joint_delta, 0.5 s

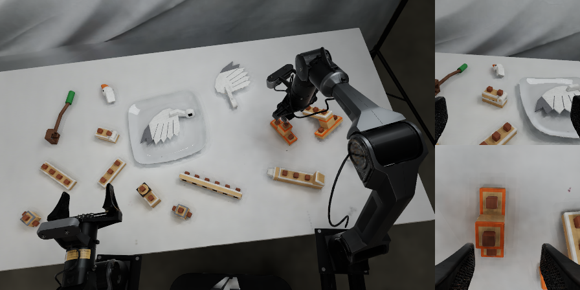R joints 9 112 -83 0 66 -21, 377 -236 99, 2 1 -100, 50 -86 0, 54. L joints 9 -1 0 -1 16 -1, 180 306 193, 99 4 -16, 4 -100 4, 100. Camera -20 -13 840, 40 1 -92, -11 -99 -6

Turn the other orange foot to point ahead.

R520494534500479534501
